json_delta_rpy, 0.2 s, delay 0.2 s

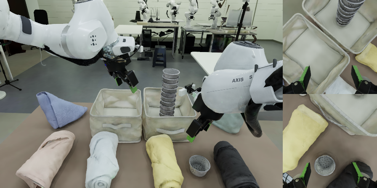R 390 -214 132, 18 17 -97, 69 -73 0, 87. L 537 48 241, 29 -30 -91, -71 -71 0, 86. Camera -103 -22 562, 88 2 -48, 3 -100 2

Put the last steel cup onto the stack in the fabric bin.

{"right": {"position": {"x": -5.9, "y": -1.7, "z": -8.8}, "rotation": {"roll": 0.0, "pitch": 0.1, "yaw": 0.1}}, "left": {"grip": 1.00}}
